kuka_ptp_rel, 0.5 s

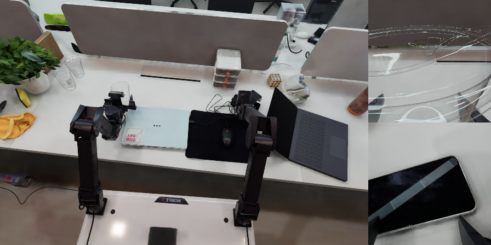R joints -2 128 89 -6 20 32, 571 -366 18, 63 -35 -69, -60 -78 -16, 86. L joints 0 126 51 74 -1 -2, 544 306 74, 100 2 -6, 2 -100 0, 86. Camera -184 -49 947, 56 2 -83, 7 -100 3

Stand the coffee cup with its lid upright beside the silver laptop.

R: PTP_REL {A1 -0.49, A2 1.34, A3 2.16, A4 -1.12, A5 -0.45, A6 -0.17}
L: PTP_REL {A1 0.02, A2 0.36, A3 -0.04, A4 0.60, A5 0.05, A6 0.54}
L: GRIP(78.2)
